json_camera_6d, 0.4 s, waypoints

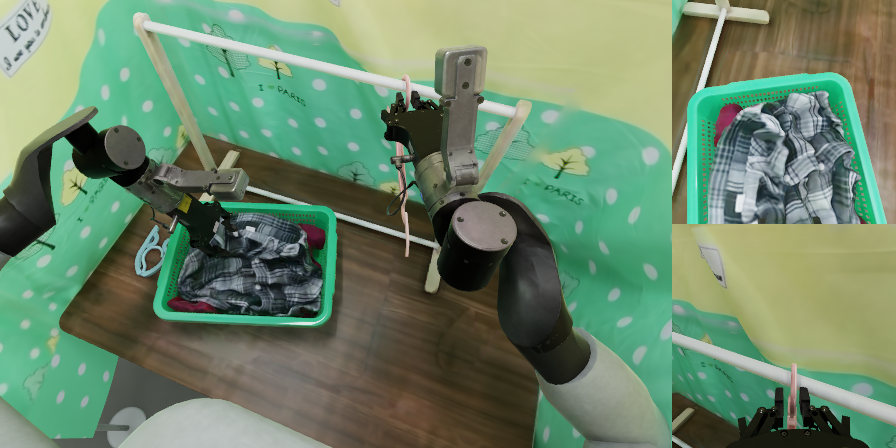R 101 -172 540, -14 -78 61, 99 -12 7, 15. L -207 27 718, 41 50 76, -16 87 -47, 44. Camera 844, 0 -48 -88
{"right": {"position": [0.101, -0.172, 0.540], "rotation": [-0.025, -0.617, -0.787, 0.990, -0.124, 0.065], "gripper": 0.015}, "left": {"position": [-0.207, 0.027, 0.718], "rotation": [0.896, -0.072, -0.438, -0.162, 0.866, -0.474], "gripper": 0.044}}

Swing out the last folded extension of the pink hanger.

{"right": {"position": [0.105, -0.151, 0.524], "rotation": [-0.025, -0.617, -0.787, 0.990, -0.124, 0.065], "gripper": 0.045}, "left": {"position": [-0.207, 0.027, 0.718], "rotation": [0.896, -0.073, -0.438, -0.161, 0.866, -0.474], "gripper": 0.045}}
